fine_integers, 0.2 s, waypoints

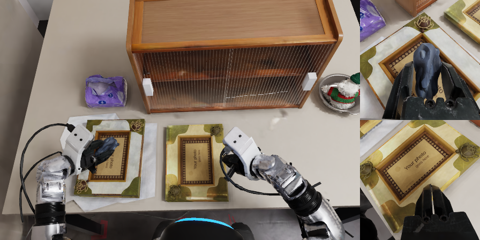R 283 -35 73, 35 60 -72, 86 -51 -2, 0. L 284 283 90, 64 -48 -59, -59 -80 1, 35. Camera 2 5 860, 44 10 -89, 11 -99 -6
28300,-3484,7251,-22654,-12778,-9059,0,28425,28264,8965,24425,-7995,12321,3506

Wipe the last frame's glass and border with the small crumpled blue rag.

28288,-3475,7240,-22657,-12778,-9062,0,28591,27645,9051,24289,-8142,12310,0
